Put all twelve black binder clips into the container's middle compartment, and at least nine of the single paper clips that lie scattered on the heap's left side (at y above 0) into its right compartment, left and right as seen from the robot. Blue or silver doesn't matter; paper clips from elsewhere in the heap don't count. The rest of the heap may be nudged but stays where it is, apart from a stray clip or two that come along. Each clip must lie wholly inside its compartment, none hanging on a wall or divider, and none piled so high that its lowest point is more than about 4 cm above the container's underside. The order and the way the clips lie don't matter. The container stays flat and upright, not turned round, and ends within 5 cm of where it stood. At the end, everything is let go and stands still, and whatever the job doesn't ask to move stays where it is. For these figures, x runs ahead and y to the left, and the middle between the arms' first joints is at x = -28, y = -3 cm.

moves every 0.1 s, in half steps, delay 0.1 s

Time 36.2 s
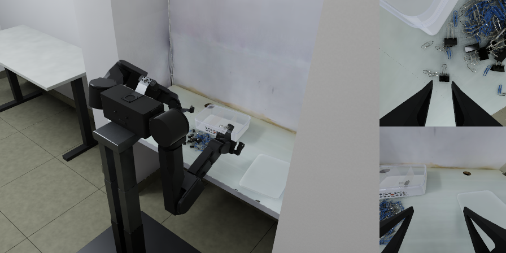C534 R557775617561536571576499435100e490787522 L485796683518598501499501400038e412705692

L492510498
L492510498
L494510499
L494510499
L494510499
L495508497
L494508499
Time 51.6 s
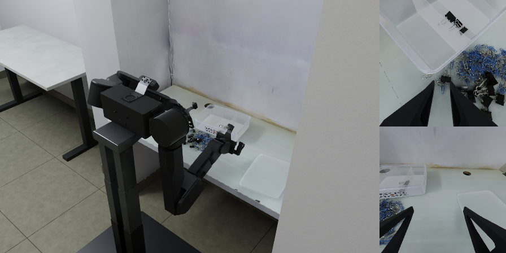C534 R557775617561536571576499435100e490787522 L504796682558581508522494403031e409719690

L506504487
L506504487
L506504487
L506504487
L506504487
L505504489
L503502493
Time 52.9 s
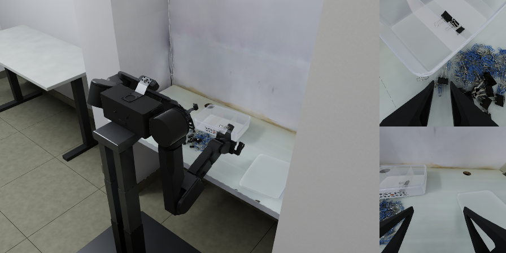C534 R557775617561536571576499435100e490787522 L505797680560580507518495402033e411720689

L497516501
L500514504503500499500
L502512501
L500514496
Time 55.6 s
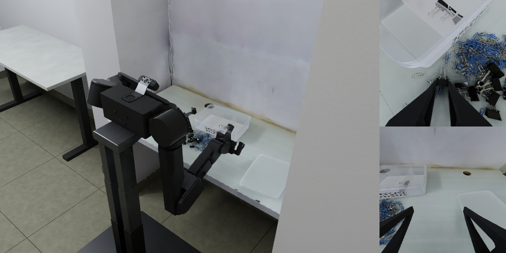C534 R557775617561536571576499435100e490787522 L500800679557582508514500401024e410720689

L503394470524520509490
L500398461525522512490
L499408464526520516490
L504412462523522517490
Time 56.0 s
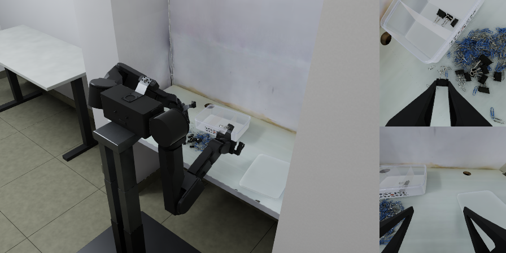C534 R557775617561536571576499435100e490787522 L497784678546586520504520402024e411707691

L536428475526524516490
L556448488526522516490
L573470505525518518490
L579480525525514518490
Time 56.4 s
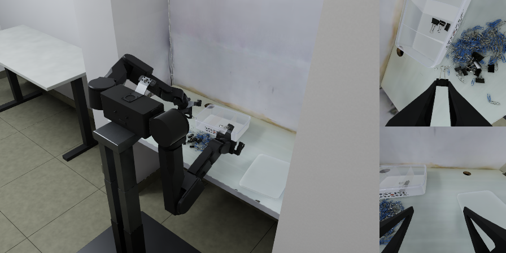C534 R557775617561536571576499435100e490787522 L502774674536589528485535408024e422696690

L559482529519508511490
L558480531519506511490
L561484530520510518490
L562480524517508510490
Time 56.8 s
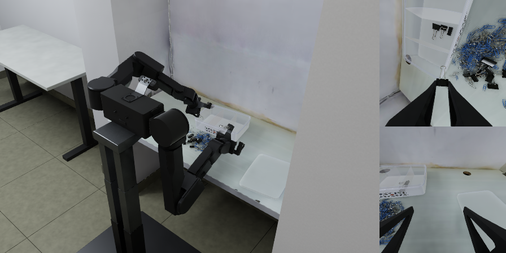C534 R557775617561536571576499435100e490787522 L511774677529589535473543414024e435692686

L565476521517508510490e555492470
L563482531519510520490e562496465
L560480528514502508490
L568488516514504508490
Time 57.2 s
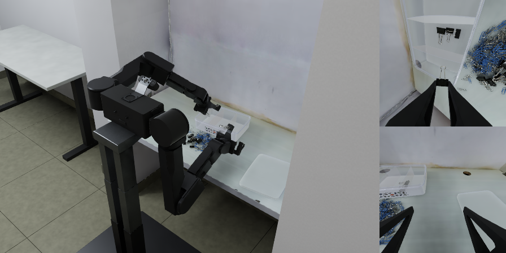C534 R557775617561536571576499435100e490787522 L523772683519587546459549423024e449690678

L565500521517510516490
L554494522514502508490
L538518513e530536478
L526548514502500501490e520558485
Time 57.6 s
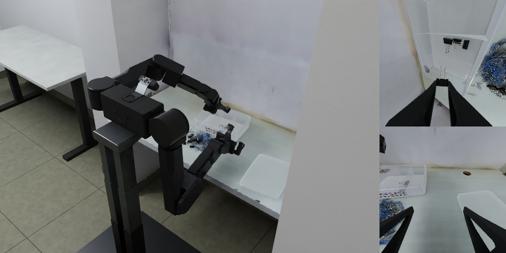C534 R557775617561536571576499435100e490787522 L534772684516584552450552431024e461691670

L527564508
L527528495
L526512496
L523514508
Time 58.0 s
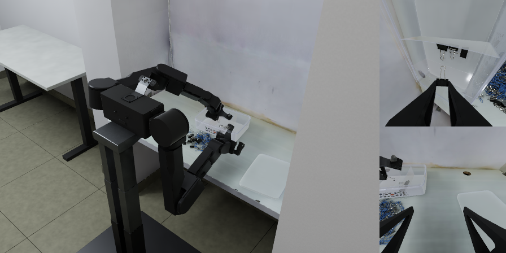C534 R557775617561536571576499435100e490787522 L537784685514585551449551430024e465701667

L517520512e511532485
L512526497e510534487
L514522489494498499490
L520504496
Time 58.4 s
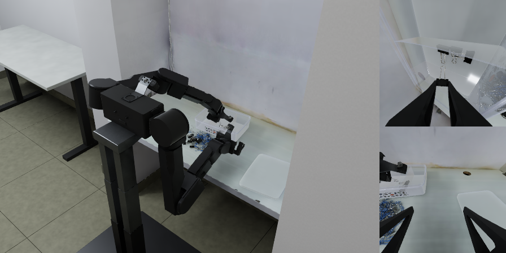C534 R557775617561536571576499435100e490787522 L539788688513584553450552431024e467706665

L519500498
L514502502
L511506501
L511510494e504520491
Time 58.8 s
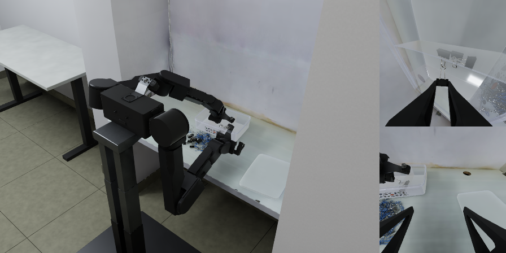C534 R557775617561536571576499435100e490787522 L541791688513584552450551430024e469708662

L511504494e503516495
L509500489495496496490
L510490493
L511490494
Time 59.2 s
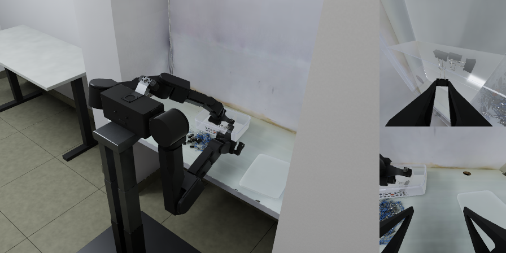C534 R557775617561536571576499435100e490787522 L541793688513584553449551431024e469710662

L510490492
L510490493
L510490492
L510490492
L510490492
L510490492
L508492493
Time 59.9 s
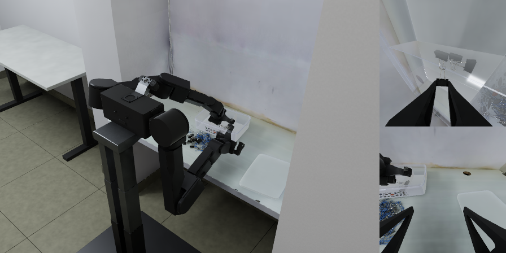C534 R557775617561536571576499435100e490787522 L541793688513584553450551430024e469710662

L505496494
L503498497
L503498497
L503498497
L502498496
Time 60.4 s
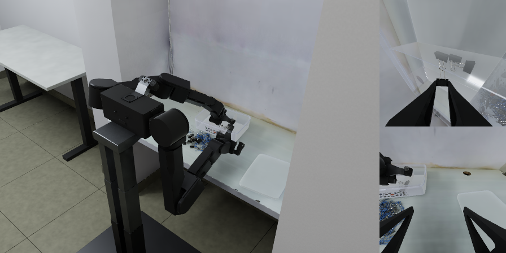C534 R557775617561536571576499435100e490787522 L542793687513584552450551430024e469710661

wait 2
L501498498500502500514
L501498498500502500508
L501500498500500500506
hold
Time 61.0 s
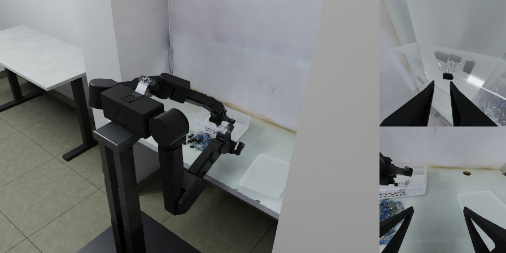C534 R557775617561536571576499435100e490787522 L542793687513584552450551430031e469710661

hold
hold
L492470488
L483440475
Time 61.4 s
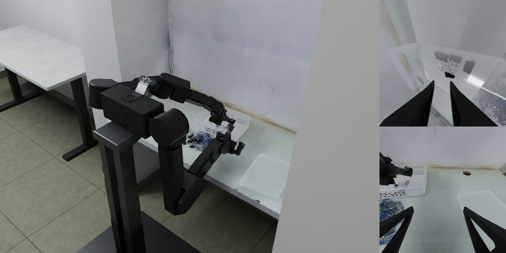C534 R557775617561536571576499435100e490787522 L542792687513584553450552430031e468709662

L475418464496506500500
L466414469495506502500
L458444461489514506500
L454474452483522512500
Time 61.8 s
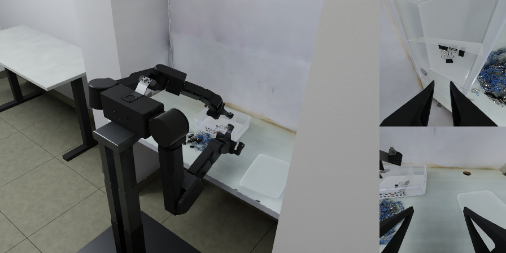C534 R557775617561536571576499435100e490787522 L537777680512585551448550430031e462701669

L444496454481524518500
L443504461481526518500
L443502465480526515500e471470520
L444500468480526515500e474468519
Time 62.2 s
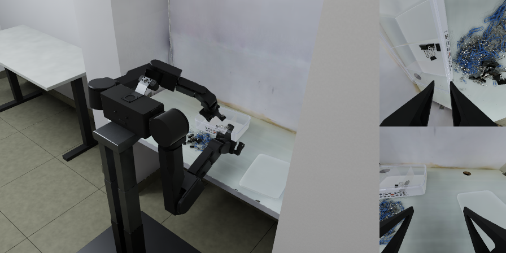C534 R557775617561536571576499435100e490787522 L527777670510593536431532435031e456697674

L440504472484528517500
L441516466478526514500
L443526467478526514500
L445532466478526514500
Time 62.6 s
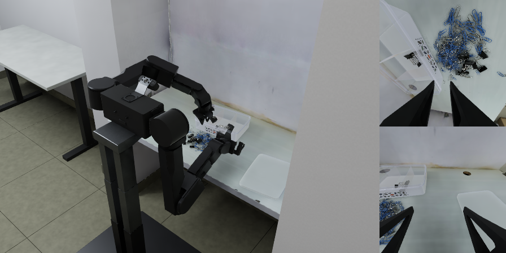C534 R557775617561536571576499435100e490787522 L518778662507598520416517448031e452694677

L447538467479526512500
L447542471480524511500
L460532486488512508500
L471530496493506506500
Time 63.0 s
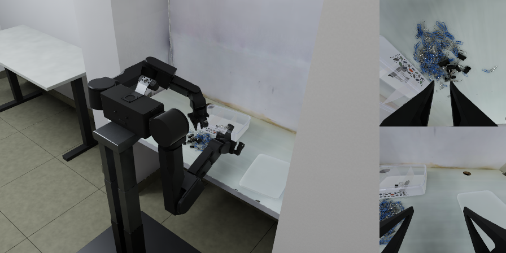C534 R557775617561536571576499435100e490787522 L511783655503600506408505462031e450696678

L478532494494508504500
L477538494494506504500
L482534501
L488526508
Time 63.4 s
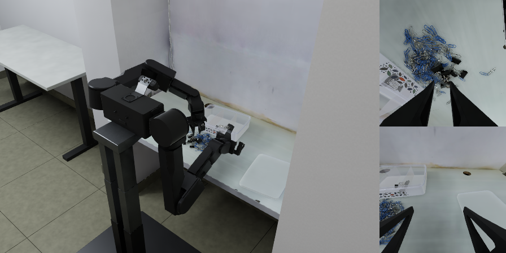C534 R557775617561536571576499435100e490787522 L508789652502600500405502468031e450700679

L491524511
L492524514
L491524511
L492522512
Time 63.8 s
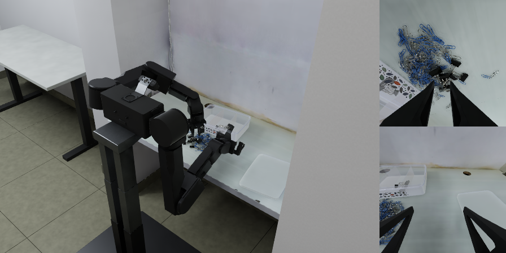C534 R557775617561536571576499435100e490787522 L507791652502600500405502469031e450702679

L493522510
L493516510
L492512507
L495508506
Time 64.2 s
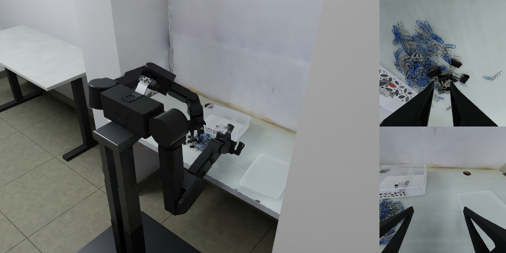C534 R557775617561536571576499435100e490787522 L507794652502600500405501468031e450704679

L494508508
L494508508
L495508506
L495508506
L494508508
L494508508
L494506508
L495508506
L495508506
L495508506
L495508506
L495508506
L495508506
L495508506
L496506505
L498502504
hold
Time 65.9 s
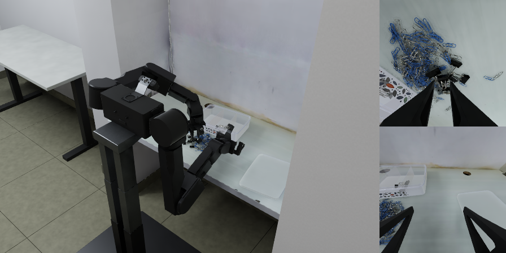C534 R557775617561536571576499435100e490787522 L506795653501600500405501468031e450704679

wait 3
L499506502501498498505
L499512502503496495505
L495510497
L491510491498498495500
L494510495500498491500
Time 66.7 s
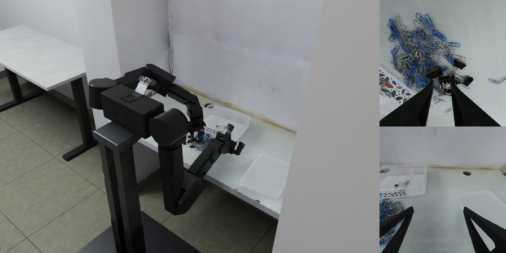C534 R557775617561536571576499435100e490787522 L507797654504600503406505466035e449706679

L488508492
L492508490500498496500
L498508490502496492500
L492506490
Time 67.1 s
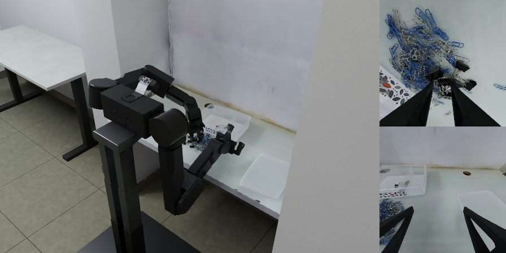C534 R557775617561536571576499435100e490787522 L507800654508600505407510463035e448708679

L488502492
L493498497
L493498497
L493498497
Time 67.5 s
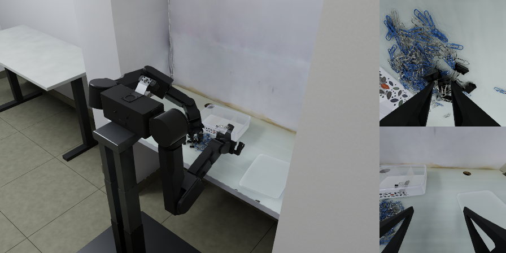C534 R557775617561536571576499435100e490787522 L507800653509599505408510463035e447709680

L493498497
L493498497
L493498497
L495498497
L497500497
hold
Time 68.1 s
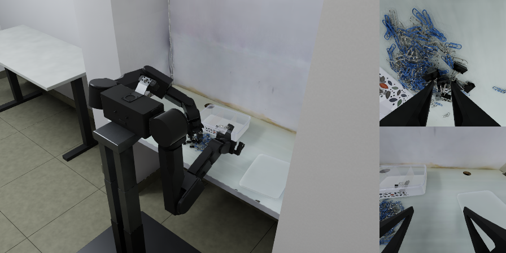C534 R557775617561536571576499435100e490787522 L506800653509599505408510463035e446709680

hold
hold
L500500496
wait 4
L500498500
L501498503
L500498504
L502498505
L502498505
L502498505
L502498505
L502498505
L502498505
L502498505
L500498504
hold
hold
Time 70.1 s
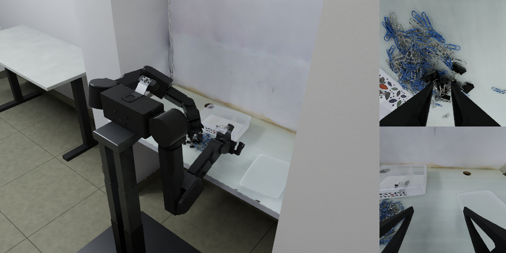C534 R557775617561536571576499435100e490787522 L506800653509599504408510463035e446709680

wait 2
L503502499504492491495
L503504497509484484495
L491508485505486485500
L489512475504488486500
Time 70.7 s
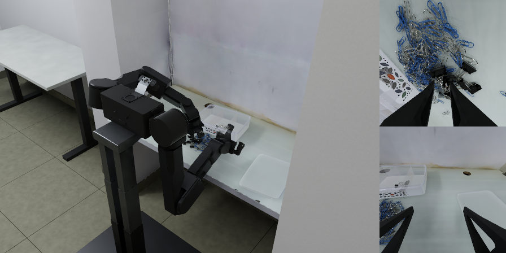C534 R557775617561536571576499435100e490787522 L508800656517598512413521456031e443711682

L492510474505486485500
L493512472504486482500
L488514474499494493500
L487512476
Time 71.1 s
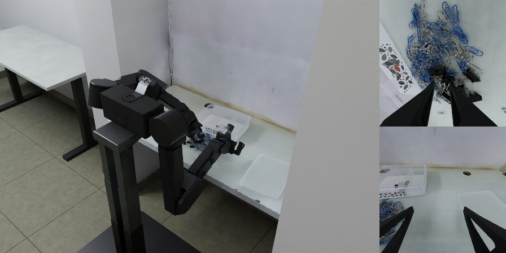C534 R557775617561536571576499435100e490787522 L509800655528594520422534448031e439715683

L492508483
L493506486
L493506486
L495506487
L495506487
L495506487
L495506487
L495506487
L496506489
L496504494
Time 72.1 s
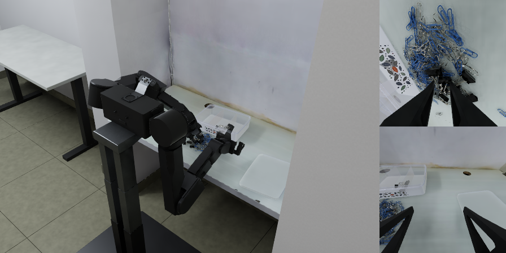C534 R557775617561536571576499435100e490787522 L508800654528594519422534447031e438717683

L498504495
L497504497
L497504497
L497504497
L498504495
L497504497
L497502497
L497502497
L500502496
L499502497
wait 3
L499492497500500500516
L499482497500500500516
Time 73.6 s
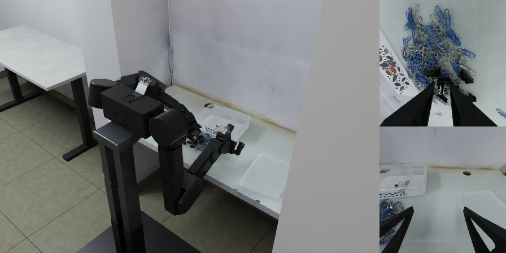C534 R557775617561536571576499435100e490787522 L507801653528594519422534447034e438717683

L506474496495496502509
L513468501491492505500
L527470508490484508500
L541476512489476510500
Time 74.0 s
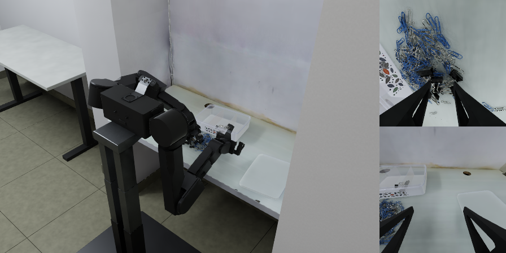C534 R557775617561536571576499435100e490787522 L505799649520597513422524443046e439716683

L547486513491476511500
L539490511491478511500
L534492518491480509500
L530492516494482508500
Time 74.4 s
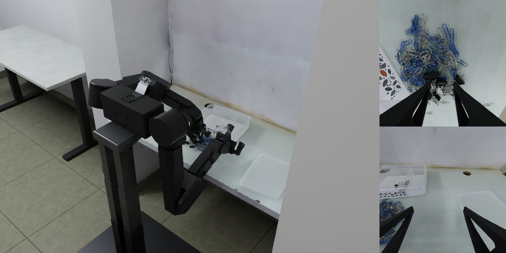C534 R557775617561536571576499435100e490787522 L509798649509599505429510431046e444716680

L529492513496482509500
L530492507493482510500
L527492508495486506500
L520494514500490500500
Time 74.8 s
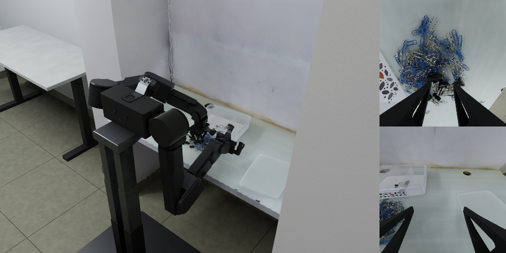C534 R557775617561536571576499435100e490787522 L513797649500600501436500423046e448716678

L512494512
L511492509e507488499
L511492509e507488499
L509494509
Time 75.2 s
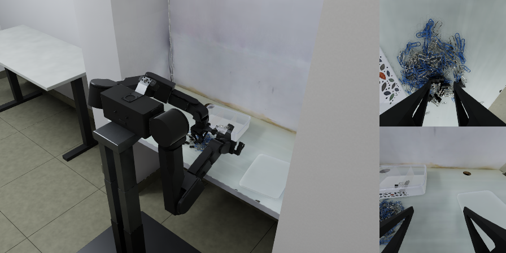C534 R557775617561536571576499435100e490787522 L513798649499600499437499422046e449716677

L511490509
L511490509
L511490509
L511490509
L511490509
L510494507
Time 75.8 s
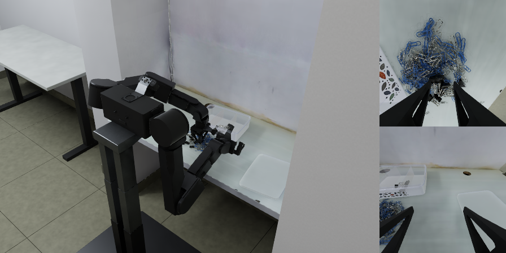C534 R557775617561536571576499435100e490787522 L514797649500600500438500422046e449715677

L505498503
hold
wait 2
L503504503504498495500
L505510509510494492500
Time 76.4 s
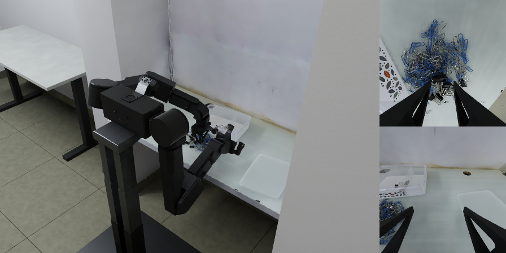C534 R557775617561536571576499435100e490787522 L515797650501600501439501421046e449715677

L498510504509498495500
L491512491503502499500
L494514495503502497500
L492514494
